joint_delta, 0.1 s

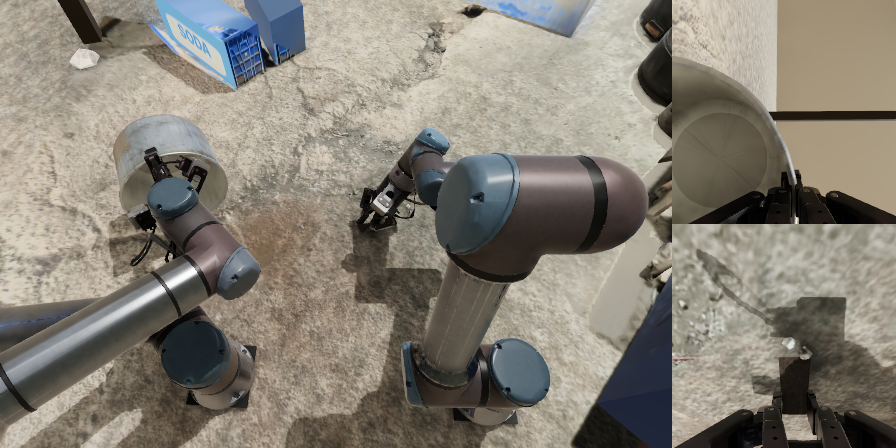R joints 92 -74 121 -122 -62 -122, 406 -24 39, -26 47 -84, -86 -50 -2, 27. L joints 48 -126 141 -10 14 -94, 400 464 305, 83 55 -2, 2 1 100, 4. Camera -154 32 944, 52 2 -85, 5 -100 1

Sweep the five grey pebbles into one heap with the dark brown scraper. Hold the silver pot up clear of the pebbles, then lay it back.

R478508481532488454474 L500500500500500500496
